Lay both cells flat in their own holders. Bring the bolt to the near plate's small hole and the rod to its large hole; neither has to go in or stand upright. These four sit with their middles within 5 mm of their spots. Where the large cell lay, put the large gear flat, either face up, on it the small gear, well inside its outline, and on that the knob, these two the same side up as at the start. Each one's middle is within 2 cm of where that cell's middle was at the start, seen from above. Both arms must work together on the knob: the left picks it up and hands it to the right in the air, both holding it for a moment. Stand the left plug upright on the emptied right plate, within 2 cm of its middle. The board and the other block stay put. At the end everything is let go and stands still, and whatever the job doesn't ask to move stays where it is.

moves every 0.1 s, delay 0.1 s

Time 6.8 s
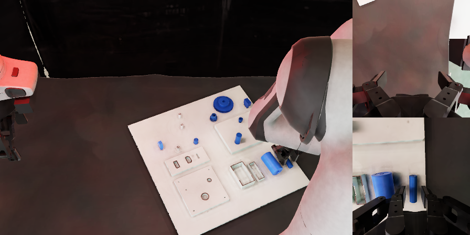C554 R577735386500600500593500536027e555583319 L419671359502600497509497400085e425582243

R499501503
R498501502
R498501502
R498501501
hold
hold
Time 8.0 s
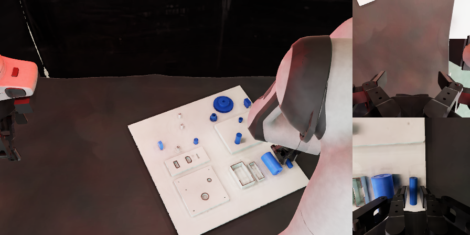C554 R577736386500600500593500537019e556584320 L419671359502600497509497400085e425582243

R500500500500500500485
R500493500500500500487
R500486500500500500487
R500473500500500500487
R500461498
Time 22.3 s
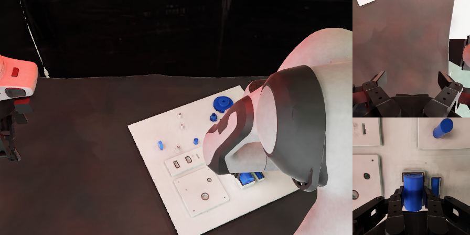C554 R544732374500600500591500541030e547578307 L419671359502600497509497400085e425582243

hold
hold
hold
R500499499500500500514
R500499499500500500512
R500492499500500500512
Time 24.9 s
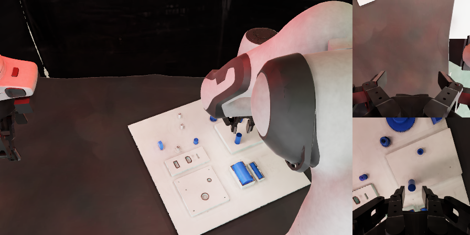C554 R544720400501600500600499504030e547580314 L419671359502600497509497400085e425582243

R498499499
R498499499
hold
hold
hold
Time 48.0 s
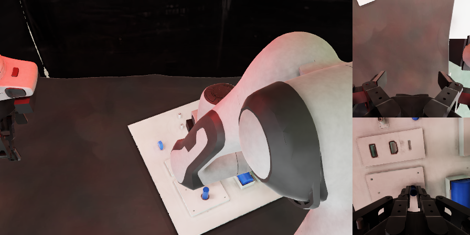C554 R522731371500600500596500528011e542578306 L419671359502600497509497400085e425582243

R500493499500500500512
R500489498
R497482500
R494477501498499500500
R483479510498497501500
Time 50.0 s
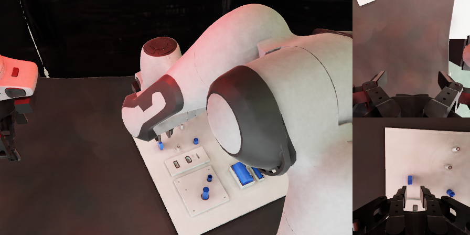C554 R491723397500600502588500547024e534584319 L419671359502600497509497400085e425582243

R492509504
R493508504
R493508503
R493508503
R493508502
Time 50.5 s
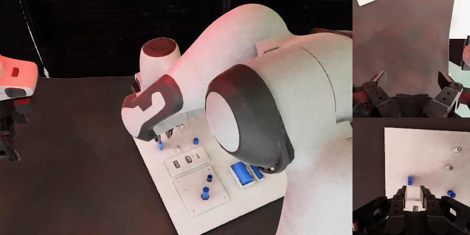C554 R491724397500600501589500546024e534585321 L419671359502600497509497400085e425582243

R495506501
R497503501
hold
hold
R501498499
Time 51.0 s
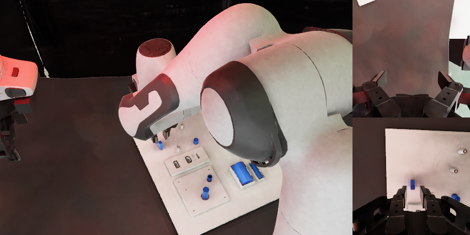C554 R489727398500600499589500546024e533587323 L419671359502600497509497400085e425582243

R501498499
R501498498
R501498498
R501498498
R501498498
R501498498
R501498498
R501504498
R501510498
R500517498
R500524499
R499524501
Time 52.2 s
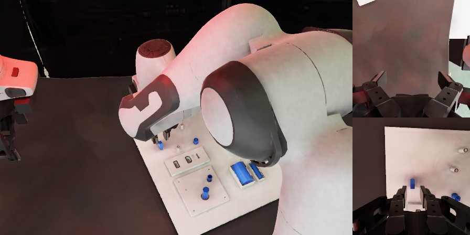C554 R489727397501600499589500546024e533587324 L419671359502600497509497400085e425582243

R498521502
R498515504
R498511505
R498508506502501501500
R498507506502501501500
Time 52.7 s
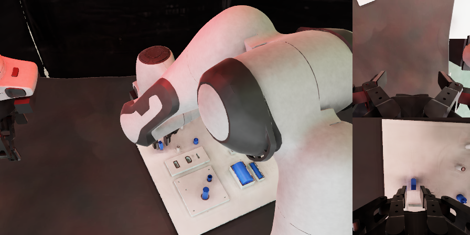C554 R489732396501600498589500546024e532589326 L419671359502600497509497400085e425582243

R498507506
R498507506
R498507505
R498505504
R498503503
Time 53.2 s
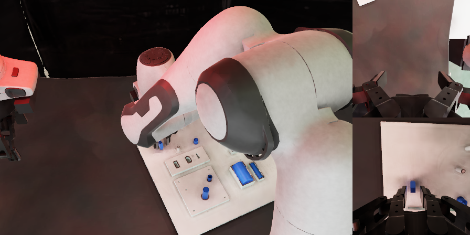C554 R489733397501600499589500545024e532589327 L419671359502600497509497400085e425582243

R499501502
R499499502
R499498502
R500499501
hold
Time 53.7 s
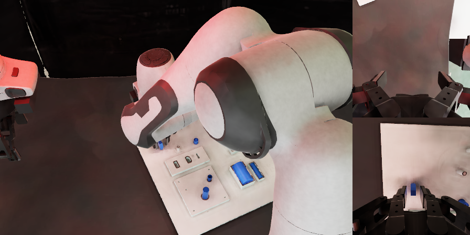C554 R489733398500600500589500545024e531590327 L419671359502600497509497400085e425582243

hold
hold
hold
R501500499500500500476
R501500499500500500476
R501500499500500500480
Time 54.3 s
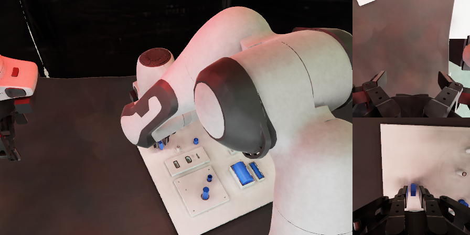C554 R489733398500600500589500545015e531590327 L419671359502600497509497400085e425582243

R500500499500500500489
R500493499500500500491
R500487499500500500491
R506475500500502500491
R512464501
R531463503499507500491
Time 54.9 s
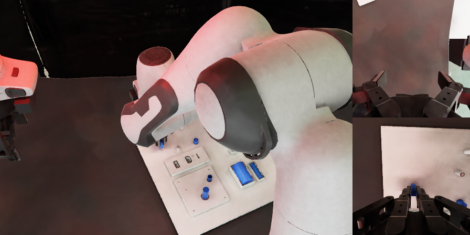C554 R489732399500600500589499545009e532589327 L419671359502600497509497400085e425582243

R547465504499511501491
R567476505499514501491
R580485504499516501491
R588492503498517501491
R590494504498518502491
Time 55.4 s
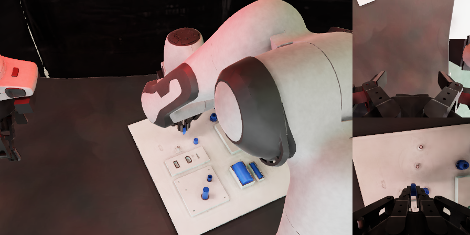C554 R508723405502600501596498529009e538585322 L419671359502600497509497400085e425582243

R587495505499518502491
R582494506499517502491
R571496504499515502491
R560497505499513503491
R540504504500509503491
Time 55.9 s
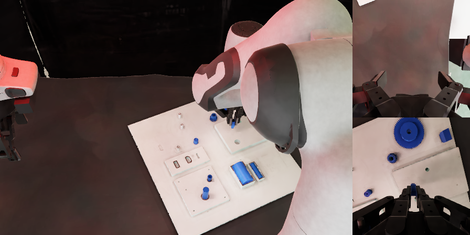C554 R542723410503600500600497505009e546585322 L419671359502600497509497400085e425582243

R525512504500506503491
R510517503499502503491
R501520504500500503491
R498516505
R498511505501499503491
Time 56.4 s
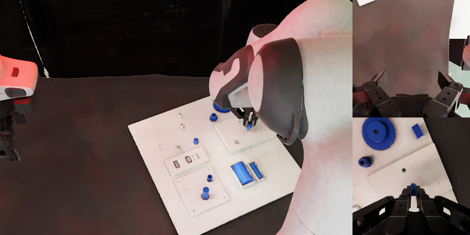C554 R551727410502600499600497497009e548586325 L419671359502600497509497400085e425582243

R498506505501499503491
R498502505501499503491
R498500505501499503491
R498500504501499503491
R498500504501499502491
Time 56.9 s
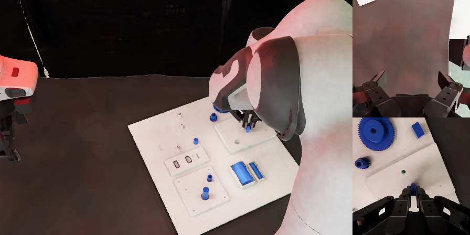C554 R551729410502600499600498497009e548587327 L419671359502600497509497400085e425582243

R499500503
R499501502
hold
hold
hold
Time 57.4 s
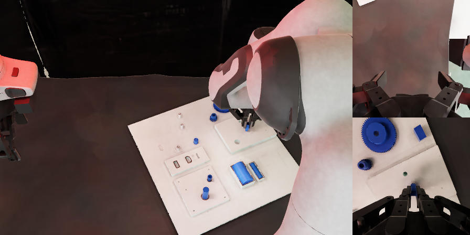C554 R551730411500600500600500498009e548587327 L419671359502600497509497400085e425582243

hold
hold
hold
R500499500500500500517
R500499500500500500517
R500499500500500500516
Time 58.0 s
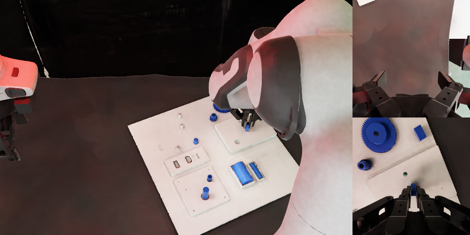C554 R551730411500600500600500498014e549587327 L419671359502600497509497400085e425582243

R500499499500500500508
R500495499
R500491499
R499484501
R498477502
R491478512499498500520
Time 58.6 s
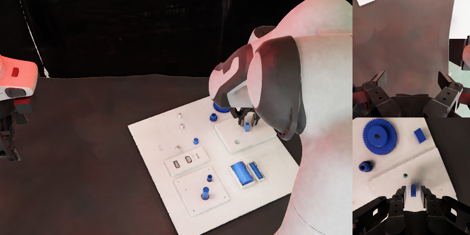C554 R551728412500600501600500498026e548587327 L419671359502600497509497400085e425582243

R485481520498497500520
R477487533498495500517
R472493543498494500508
R471500548497494499500
R471505549497494499500
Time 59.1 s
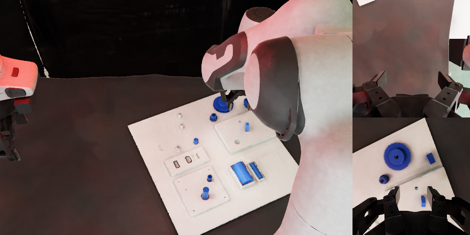C554 R544722423499600503600501502046e547588328 L419671359502600497509497400085e425582243

R478512540497495499500
R485517531497496498500
R493518518497498498500
R498516509497498498500
R501510503497499498500
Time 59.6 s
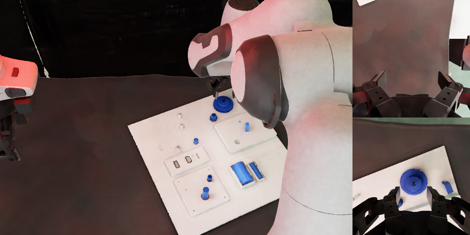C554 R536726435498600502600502507045e545596338 L419671359502600497509497400085e425582243

R501504501498499498500
R501499501498499498500
R501497500498499498500
R501497500498499498500
R501498499498499498500
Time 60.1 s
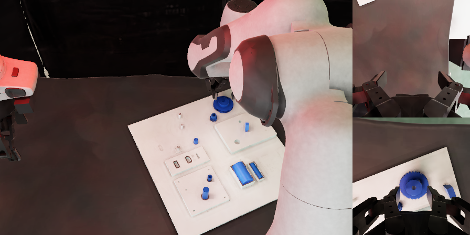C554 R536728436498600501600502507045e545597340 L419671359502600497509497400085e425582243

R501499499498499498500
hold
hold
hold
hold
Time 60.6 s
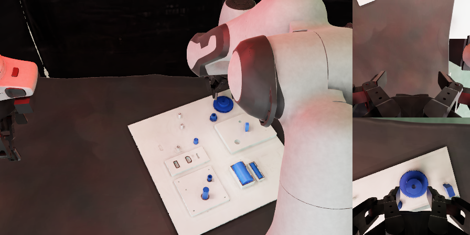C554 R536728436499600499600501508045e545598340 L419671359502600497509497400085e425582243

hold
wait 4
R500504500
R500509500
R501515500
R501519501
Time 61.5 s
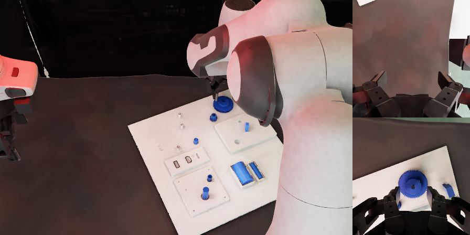C554 R536729435500600499600500508045e544598340 L419671359502600497509497400085e425582243

R500517503
R500513505
R500508505
R500503506503500500500
R500501505503500500500
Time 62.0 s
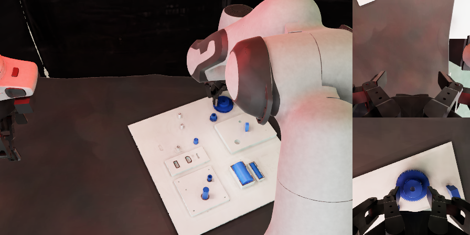C554 R537734435500600497600500508045e544601343 L419671359502600497509497400085e425582243

R500500505503500500500
R499501504503500500500
R500501503
hold
hold
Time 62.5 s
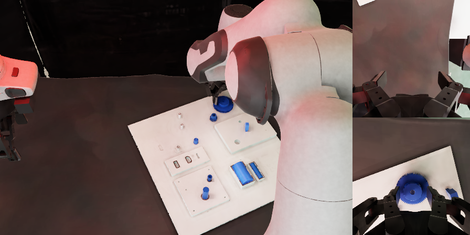C554 R537734436500600499600500508045e544601343 L419671359502600497509497400085e425582243

hold
R500500498
R500500498
R500500498
R500500498
R500499498
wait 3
R500498499500500500460
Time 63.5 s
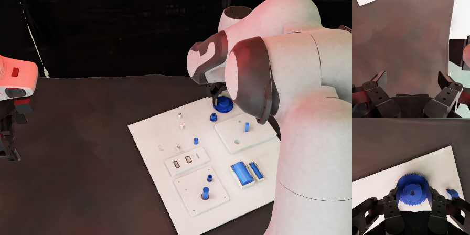C554 R537735436500600499600500508045e544601343 L419671359502600497509497400085e425582243

R500498499500500500460
R500498499500500500460
R500498499500500500467
R500491498500501500469
R501484497500501500469
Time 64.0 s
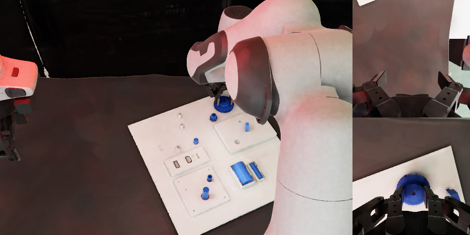C554 R537734436500600500600500508031e544600342 L419671359502600497509497400085e425582243

R506471487500502500469
R510460477
R518458460499504500490
R524459446498506500490
R529471431497508501490
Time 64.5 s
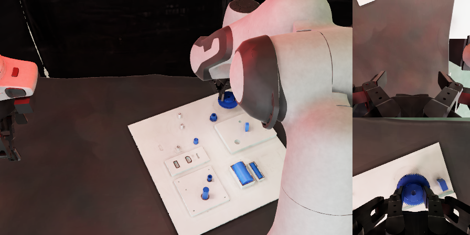C554 R540725432501600502600499505031e545594335 L419671359502600497509497400085e425582243

R533483422497509501490
R535491417498510502490
R535496417500510502490
R533497421501510502490
R531496424501510502490
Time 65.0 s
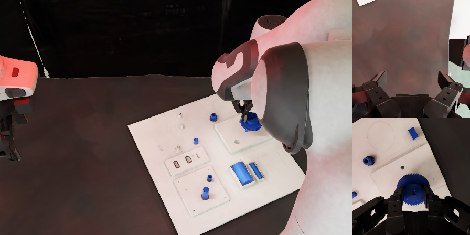C554 R554720406502600499600498494031e549583318 L419671359502600497509497400085e425582243

R526503435501509502490
R523511444501507502490
R516523460501505501490
R511532473501503501490
R506533487
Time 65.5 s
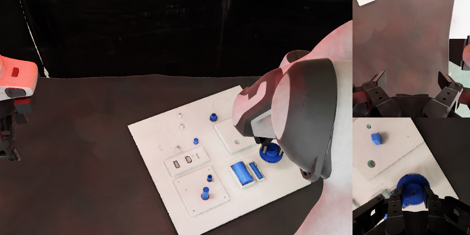C554 R564724385501600499599499484031e551578307 L419671359502600497509497400085e425582243

R504532496
R504525502
R504519505
R503512506
R503508507
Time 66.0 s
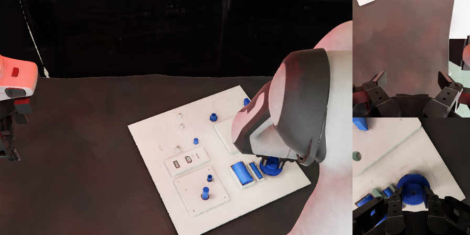C554 R565732381501600500598499482031e552580312 L419671359502600497509497400085e425582243

R503506507
R503505507
R503505507
R503505507
R503505507
R502504505
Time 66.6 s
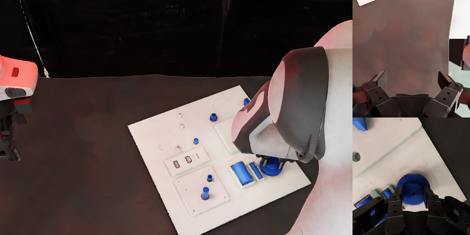C554 R565733381501600500598499482031e552580313 L419671359502600497509497400085e425582243

R501503504
R500502502
hold
hold
R500498499
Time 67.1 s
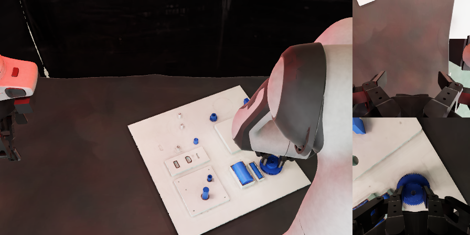C554 R565734383500600499599500483031e552581316 L419671359502600497509497400085e425582243

R500498499
R500498499
R500498499
R500498499
R500498499
R500498499
R500498499500500500514
R500497499500500500512
R500491499500500500512
R500484498500500500505
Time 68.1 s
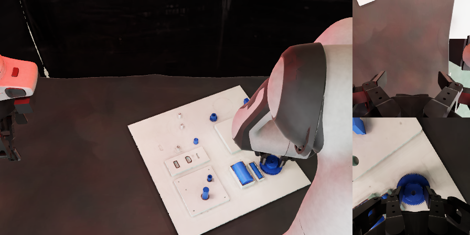C554 R565734383500600500599500483040e552581315 L419671359502600497509497400085e425582243

R495474502500499500500
R491466504499498500500
R480467515498495500486
R470471526498493500487
R458482539498490499490
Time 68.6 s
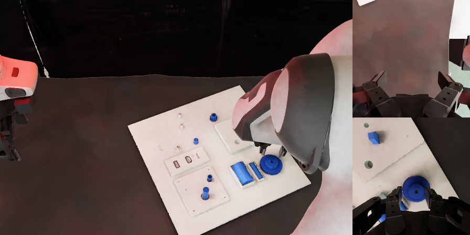C554 R563725387499600502599501486034e551579309 L419671359502600497509497400085e425582243

R451492548497489499500
R447501554496489499500
R447507559496488498500
R450511560496489498500
R452513560496489498500
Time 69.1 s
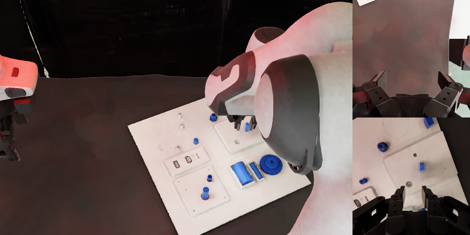C554 R544719404498600504600502502029e547581313 L419671359502600497509497400085e425582243

R459514554495491498500
R465514548496492497500
R476519535496495497500
R485524524496497497500
R493525513496499497500
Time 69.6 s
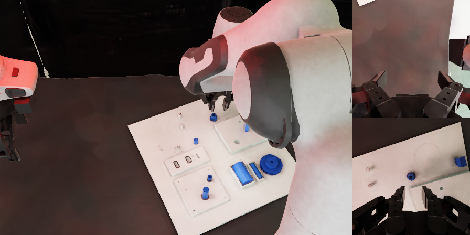C554 R529721420498600503599502514029e544587326 L419671359502600497509497400085e425582243

R498524507497500497500
R499518505497500497500
R499512504498500497500
R499507505
R499505504
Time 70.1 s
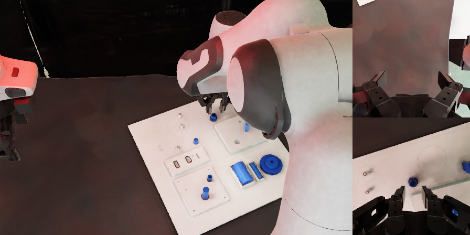C554 R528726422498600500599502515029e543590331 L419671359502600497509497400085e425582243

R499505504
R499506503
R499506502
R499505501
R500502501
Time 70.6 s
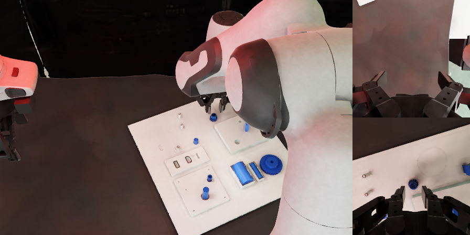C554 R528727423500600500599500515029e542591332 L419671359502600497509497400085e425582243

R501500500
R502498500
R502498499
R501499499
hold
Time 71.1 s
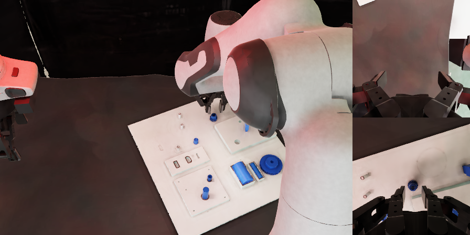C554 R528728423501600500599500514029e542592333 L419671359502600497509497400085e425582243

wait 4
R500504498
R500509498
R500515498
R500520499
R500519500
R499515502
R499510504
